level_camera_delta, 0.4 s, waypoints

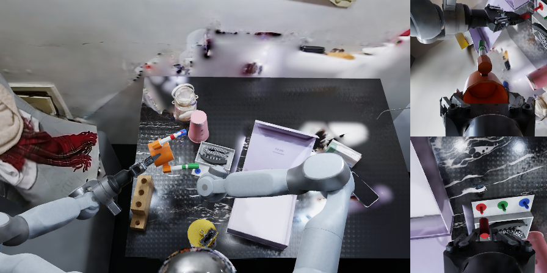R 85 1272 559, 15 82 54, -93 -6 35, 19. L -143 1101 545, 82 -16 55, -14 87 48, 84. Camera 1344, 1 87 49, 100 -1 0

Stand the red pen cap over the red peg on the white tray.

R501506499500501497481 L500500500500500500459
